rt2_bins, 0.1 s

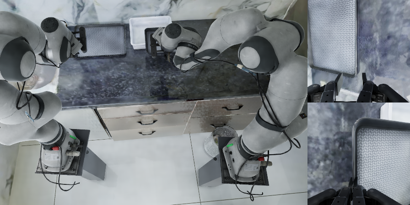R 532 -58 122, 40 5 -91, 91 12 40, 4. L 489 444 170, 40 6 -91, -90 -13 -41, 40. Camera -280 -11 1125, 44 1 -90, 5 -100 1

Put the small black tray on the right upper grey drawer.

0 134 121 128 128 128 128 254 128 128 128 128 128 128 140
